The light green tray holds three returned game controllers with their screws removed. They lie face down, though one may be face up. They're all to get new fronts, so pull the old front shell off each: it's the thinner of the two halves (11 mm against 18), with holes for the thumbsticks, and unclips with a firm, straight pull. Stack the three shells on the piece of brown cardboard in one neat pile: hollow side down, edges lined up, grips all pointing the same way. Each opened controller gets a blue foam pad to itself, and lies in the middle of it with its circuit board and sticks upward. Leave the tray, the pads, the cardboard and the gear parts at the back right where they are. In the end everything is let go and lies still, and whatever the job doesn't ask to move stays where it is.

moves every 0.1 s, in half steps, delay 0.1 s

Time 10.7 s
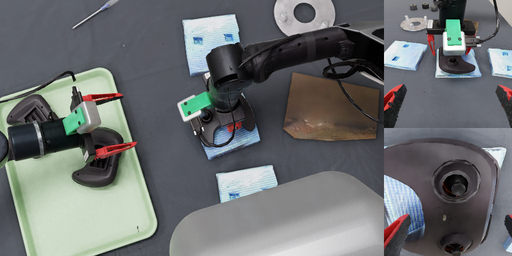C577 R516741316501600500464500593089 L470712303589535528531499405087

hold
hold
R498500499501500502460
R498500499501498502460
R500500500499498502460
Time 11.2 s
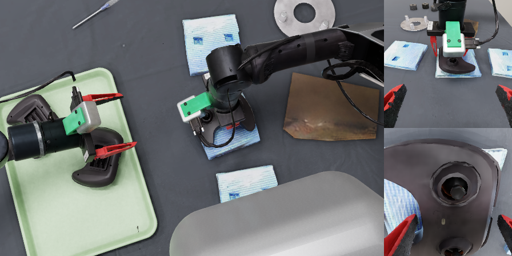C577 R515742316500600501464499593072 L470712303589535528531499405087

R501500498499500502460
R500500500500500500460
R500500500500500500460
R500478500499500502490
R500454500499500504490
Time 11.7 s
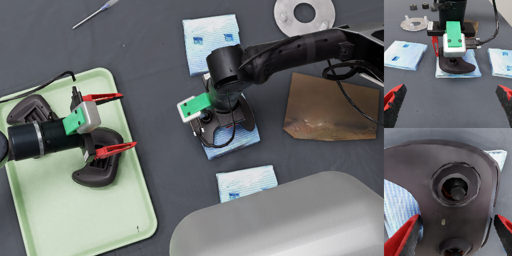C577 R515741315499600500463500593068 L470712303589535528531499405087

R499430502492502521490
R498416514489504538490
R508422521488506548490
R513436525487506550490
R517450522483508549490 L517492505502502492500
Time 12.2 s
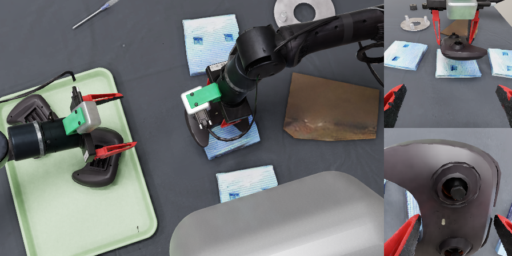C577 R511725313466593488463499593068 L470712303589535528531499405087

R515456519481508549490 L532482512505502485500
R514460517481508549490 L561466520508502473500
R515462513481508551490 L584454527513502464500
R514466508481508551490 L597454531511504462500
R514468510479508548490 L604458531509504463500
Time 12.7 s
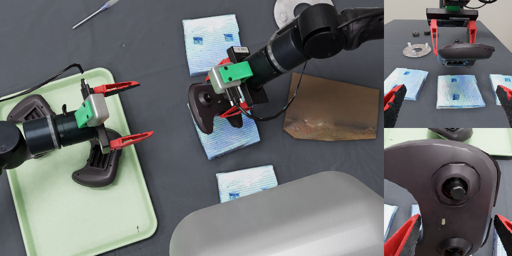C577 R510713314428564475465496594068 L483703308595511530530500405087

R512468510478508548490 L591474525507504477500
R509470511477508549490 L576490516501504490500
R507472511475508549490 L548498512
R506474508474508546490 L531498509
R505478506478506537490 L517500505
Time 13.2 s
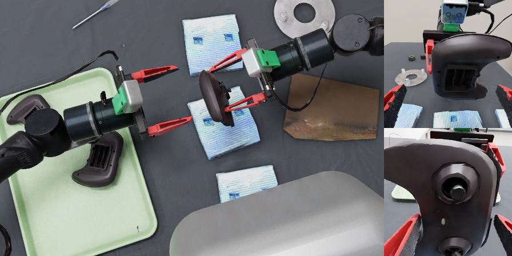C577 R510703315407520471469496595068 L497699312596500528528499404087

R504482501482504532490 L512500503
R502488501487502523490 L508500502
R500492500490500514490 L506500502
R497494495496498507490 L506500502
R497496497 L506500502
